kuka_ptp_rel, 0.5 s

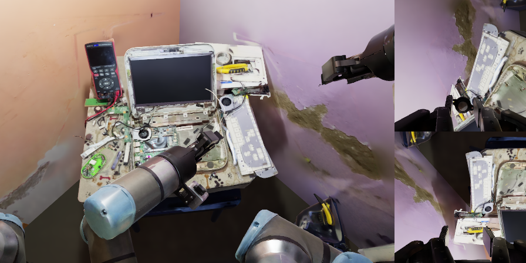R joints 53 -128 119 -100 -77 -34, 359 -339 361, 38 0 -93, 0 100 0, 50. L joints 12 -74 149 -226 -67 -96, 331 -113 178, 54 -70 -46, -19 43 -88, 31. Camera 71 6 767, 44 -13 -89, -14 -99 8

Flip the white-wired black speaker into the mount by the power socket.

R: GRIP(49.8)
L: PTP_REL {A1 0.24, A2 -6.97, A3 -4.16, A4 24.28, A5 -0.79, A6 -10.12}
L: GRIP(0.4)
